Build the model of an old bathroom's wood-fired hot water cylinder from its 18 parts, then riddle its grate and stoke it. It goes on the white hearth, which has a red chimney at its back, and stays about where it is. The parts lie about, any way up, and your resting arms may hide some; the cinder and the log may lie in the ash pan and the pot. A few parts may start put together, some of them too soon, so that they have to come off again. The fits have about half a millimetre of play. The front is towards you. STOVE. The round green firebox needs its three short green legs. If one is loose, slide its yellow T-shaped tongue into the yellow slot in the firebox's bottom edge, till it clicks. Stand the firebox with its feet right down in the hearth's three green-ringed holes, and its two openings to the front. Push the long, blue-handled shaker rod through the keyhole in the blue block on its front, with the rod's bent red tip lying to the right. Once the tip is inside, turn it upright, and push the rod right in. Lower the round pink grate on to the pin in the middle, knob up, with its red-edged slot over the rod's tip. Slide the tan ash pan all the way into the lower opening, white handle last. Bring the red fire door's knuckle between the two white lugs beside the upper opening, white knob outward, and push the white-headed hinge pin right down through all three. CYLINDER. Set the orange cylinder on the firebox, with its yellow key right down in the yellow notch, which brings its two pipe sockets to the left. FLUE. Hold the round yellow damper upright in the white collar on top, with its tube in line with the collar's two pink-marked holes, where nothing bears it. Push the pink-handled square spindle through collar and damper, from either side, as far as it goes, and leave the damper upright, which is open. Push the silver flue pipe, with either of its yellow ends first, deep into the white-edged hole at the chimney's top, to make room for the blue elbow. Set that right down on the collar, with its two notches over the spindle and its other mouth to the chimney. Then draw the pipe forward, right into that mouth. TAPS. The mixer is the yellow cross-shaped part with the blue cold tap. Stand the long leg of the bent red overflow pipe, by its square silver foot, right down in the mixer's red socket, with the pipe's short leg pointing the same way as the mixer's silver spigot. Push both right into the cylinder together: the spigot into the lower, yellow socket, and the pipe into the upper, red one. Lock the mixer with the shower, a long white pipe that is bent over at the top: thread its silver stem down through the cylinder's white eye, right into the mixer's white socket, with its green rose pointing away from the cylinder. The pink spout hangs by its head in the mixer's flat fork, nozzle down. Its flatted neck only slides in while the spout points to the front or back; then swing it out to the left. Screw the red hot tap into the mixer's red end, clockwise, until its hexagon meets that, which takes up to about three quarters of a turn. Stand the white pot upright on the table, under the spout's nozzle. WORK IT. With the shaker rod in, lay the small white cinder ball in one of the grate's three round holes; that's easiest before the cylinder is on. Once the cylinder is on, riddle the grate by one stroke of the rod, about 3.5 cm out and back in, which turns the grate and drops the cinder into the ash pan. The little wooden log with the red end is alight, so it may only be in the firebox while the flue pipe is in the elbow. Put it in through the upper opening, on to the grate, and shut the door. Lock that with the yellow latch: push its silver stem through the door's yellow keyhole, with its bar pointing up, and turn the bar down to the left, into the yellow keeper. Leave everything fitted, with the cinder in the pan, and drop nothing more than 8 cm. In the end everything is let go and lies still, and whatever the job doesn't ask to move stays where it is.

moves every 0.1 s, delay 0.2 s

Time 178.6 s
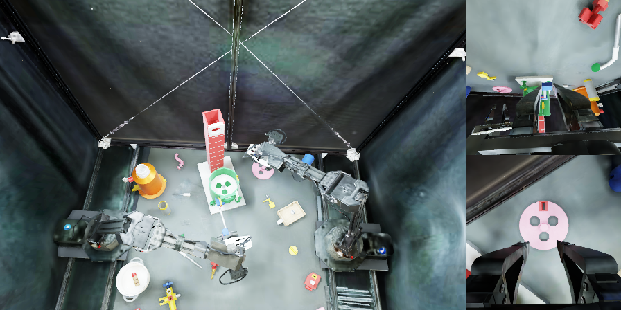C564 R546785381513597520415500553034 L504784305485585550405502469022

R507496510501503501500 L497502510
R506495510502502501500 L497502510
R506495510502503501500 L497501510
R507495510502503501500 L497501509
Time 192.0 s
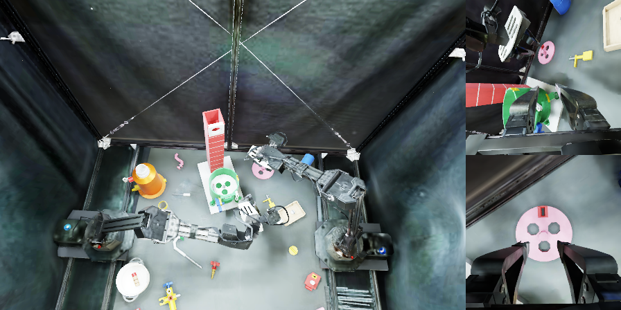C564 R548793383512597522416498555034 L532780341518553583545571445034

R502502499 L506506506498498499500
R502502500 L506505506498498498500
R501502499 L504502504
L503498502
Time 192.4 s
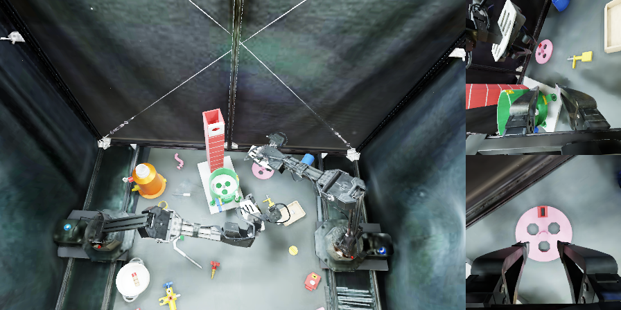C564 R548793383512597522416498555034 L533783343517555582546569444034

L503497501
R501502499 L504497501
L504498501
L503498502
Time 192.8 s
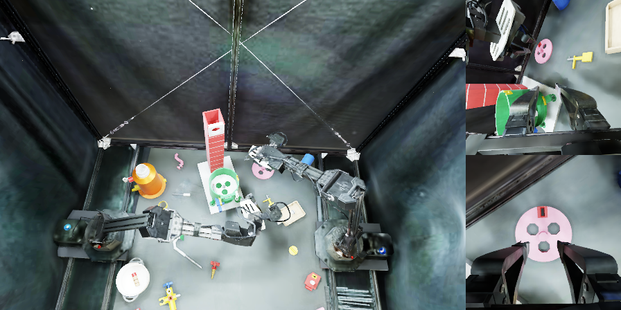C564 R548793383512597522416498555034 L533783343516556581547568444034

L503498501
L503500501
L503498502
L503498501
L503498501
L503499501
L503499502
L503498501
L502499501
L502499502
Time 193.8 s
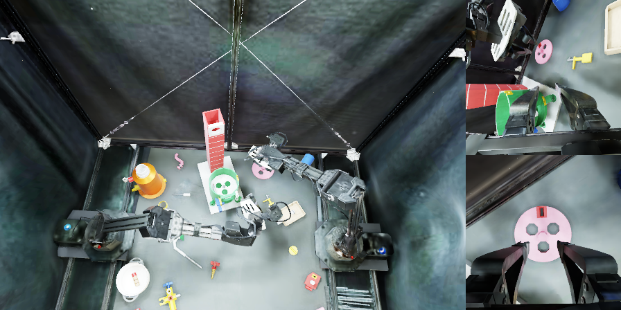C564 R548793383512597521416498555034 L534783343516556581547568444034

L502499502
L502499502
R499511496499497499500 L502499502
R499520494499495498500 L502499502
R499520494499495498500 L501499502
R499517498499496499500
R500515500
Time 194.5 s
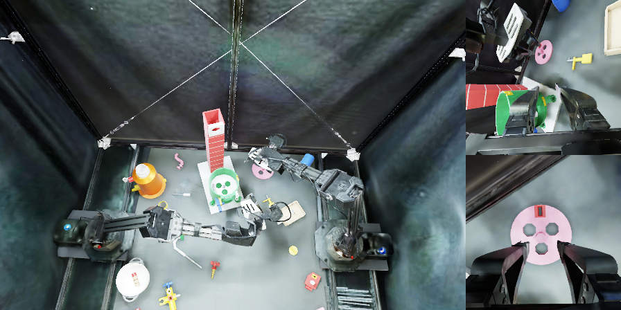C564 R549797383513597521416500554034 L534783343517556581547568444034

R501514501500499500500
R501510501
R502508502
R502507502
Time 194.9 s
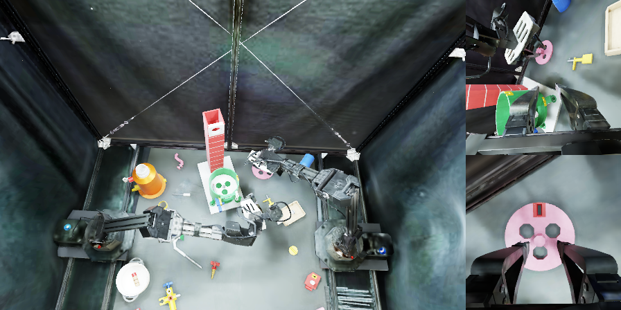C564 R549803382513597520414500552034 L534783343517556581548568444034

R502508502
R501506502
R499501502
R498497501500499500500
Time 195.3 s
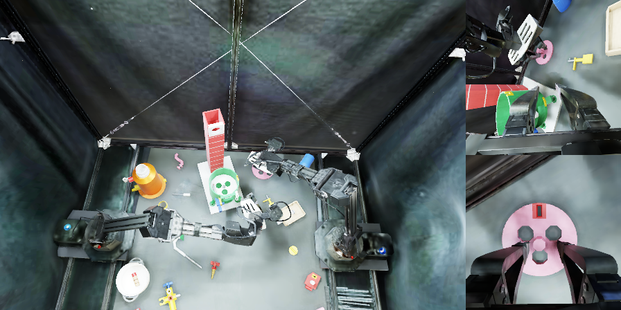C564 R549805383513597521414500551034 L534783343517555582548568444034

R498498501
R498498502
R497497502
R497497502
R497497502
R497498502
R497498502
R498499501
R498498502
R497498502
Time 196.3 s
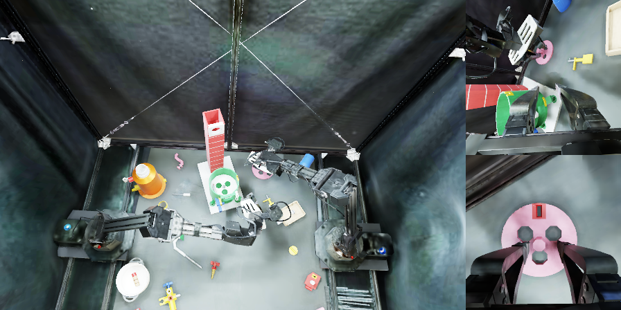C564 R549805383513597520414501551034 L534783344517555582548568444034

R497498502
R498498501
R497498501
R498498501
R498498502
R498499501
R498498502
R497498502
R498498501
R497498502501500501500
R497498502
R497498502
R497498502
R497498502
R498498501
R497498501
R498498501
R498498502
R497497502
R498498501
R498498502
R497497501
R498498501
R498498501
R497497501
R497497501
R498498501
R498498501
R497497502
R498498501
R498498502
R498498501
R498498501
R498498501500500501466
R498498501500500501466
R498498501500500501480
R498498502501500500486
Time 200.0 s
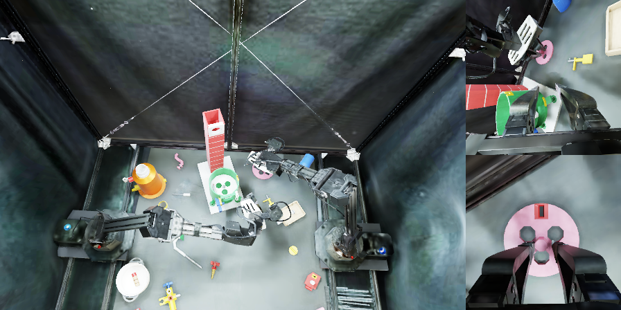C564 R549805383512597521414500551017 L534783343517555582548568444034

R498498501501500500486
R499498501500499500486
R498498501
R499498501
R499498501
R498498501
R498498501
R499498501
R498498501
R498497501
R498498501
R498498501
hold
R499498501
hold
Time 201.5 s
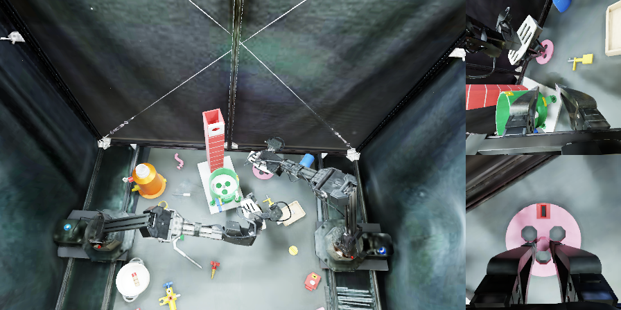C564 R549805383512597521414500551014 L534783343517555582548568444034

R499498500
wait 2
R497482501501500501490 L500482482501506500500
R495463503501499502490 L501465463501511499500
R497460497501496502490 L501457455501513499500
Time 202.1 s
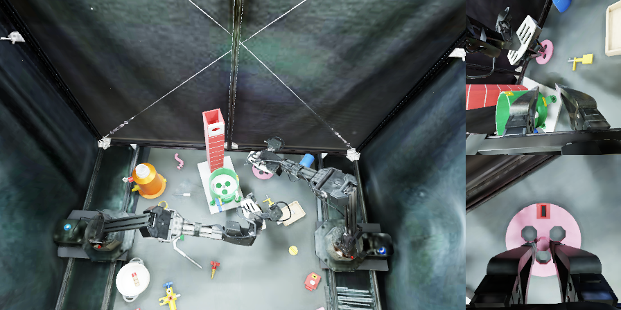C564 R548805383512597520414500551014 L534783343517555582547568444034

R500465492501493501490 L501458453501513498500
R503473487500492500490 L499464460500511499500
R504484488500494499490 L498476475500508500500
R504486484500491499490 L496475477500508499500
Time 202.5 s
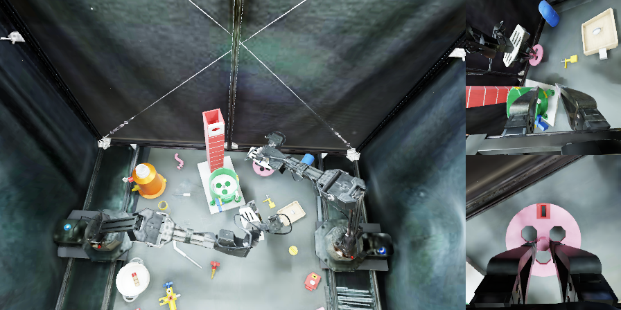C564 R548794383510597521412499547014 L534773332526555579542568440034

R503484480500488500490 L494472473501509500500
R503479478500486500490 L493467467501510499500
R502486483500490500490 L495476473500508499500
R501488482500490500490 L492476474500508500500
